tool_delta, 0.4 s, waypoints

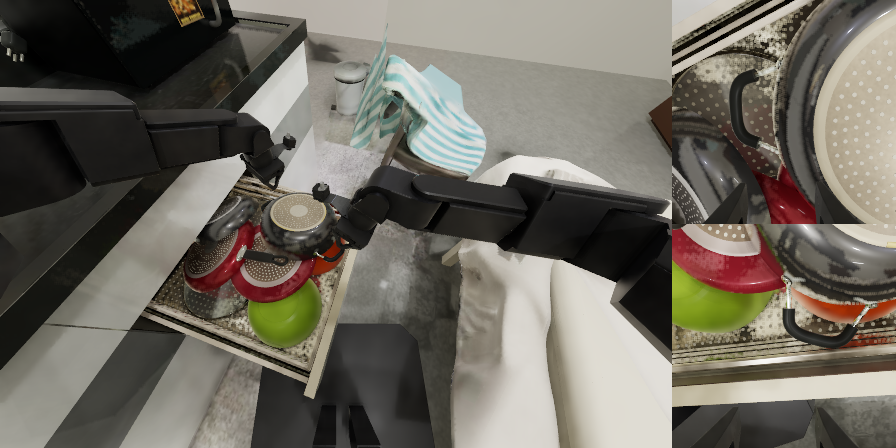R 19 427 209, -32 95 -3, 43 17 88, 36. L -188 468 407, -3 100 3, 73 4 -69, 33. Base. Camera 323, 0 87 50, 100 0 0

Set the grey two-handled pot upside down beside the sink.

R508503583489507501500 L484453579498496500499 B500500500
